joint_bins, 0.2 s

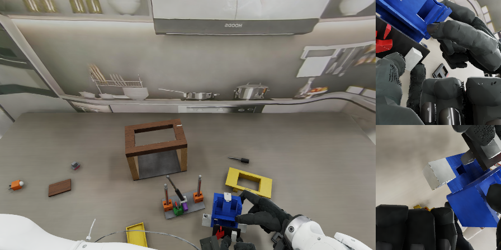R joints -102 -31 60 -112 2 10 -4, 360 -154 97, 3 94 -33, -83 21 51, 48, tips -30 -119 182, -27 -182 182, -15 -132 119, 0 -126 108, 13 -127 98. L joints 46 -69 14 -108 141 -27 -25, 293 -131 81, 77 9 -63, 0 -99 -14, 11, tips -7 142 186, -3 161 175, -9 142 118, 2 139 106, 16 129 87. Camera 96 -6 694, 72 1 -69, 3 -100 1

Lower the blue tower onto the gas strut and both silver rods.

128 128 128 128 128 128 128 107 128 128 128 128 128 128 128 128 128 128 128 128 128 128 128 128 128 128 128 128 128 128 0 128 128 128 128 128 128 128 128 128 128 128 128 128 128 128
